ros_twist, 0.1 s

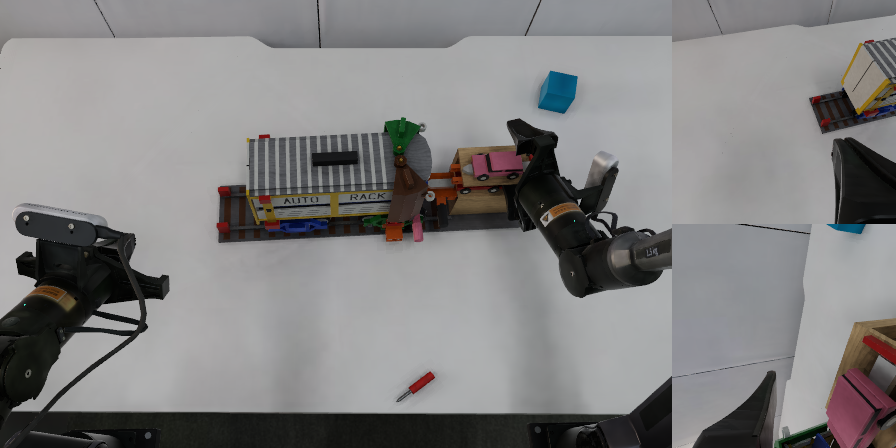R 408 -261 140, 91 20 -36, -34 -11 -93, 98. L 244 259 233, 75 -15 -65, -19 -98 1, 0. Camera 11 5 845, 38 0 -92, -2 -100 -1

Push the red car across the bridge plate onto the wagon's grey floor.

right_twist: {linear: {x: -0.001, y: 0.023, z: -0.001}, angular: {x: 0.09, y: -0.03, z: 0.01}}
right_gripper: {position: 0.098}
left_twist: {linear: {x: 0.000, y: 0.000, z: 0.000}, angular: {x: 0.00, y: 0.00, z: 0.00}}
left_gripper: {position: 0.000}
